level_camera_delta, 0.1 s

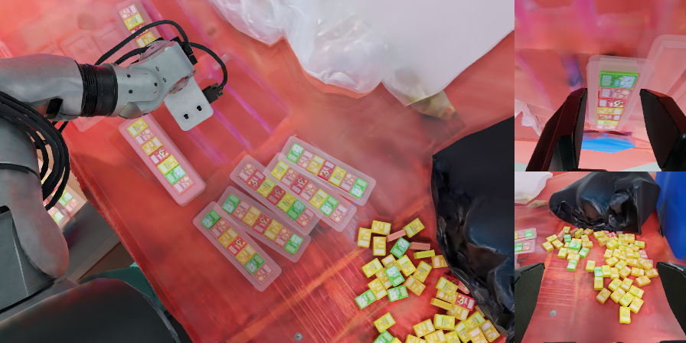R 73 762 -127, 72 32 62, 65 -2 -76, 82. L -139 905 335, -19 91 37, -84 4 -54, 39. Camera 933, 0 98 19, 100 0 0

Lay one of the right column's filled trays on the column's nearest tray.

R500500500 L506479491500499500501
